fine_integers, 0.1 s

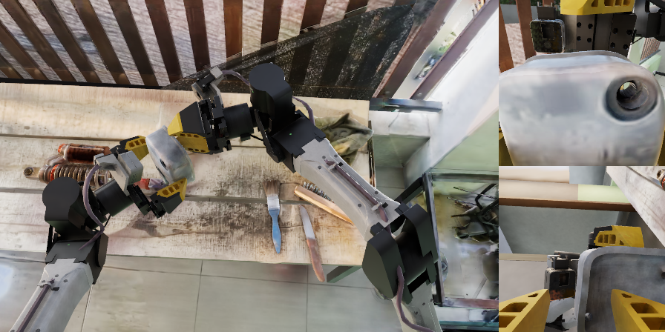R 381 158 295, -24 97 -4, 7 -2 -100, 47. L 350 188 242, 61 -79 -5, -79 -62 2, 94. Camera 69 18 904, 38 2 -92, 0 -100 -2
38140,15786,29452,-15902,-2473,1340,4701,34954,18776,24207,17316,-8282,16287,9387

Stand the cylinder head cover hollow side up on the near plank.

37045,17058,28961,-16095,-2058,1514,4640,34959,18781,24211,17316,-8287,16301,5279
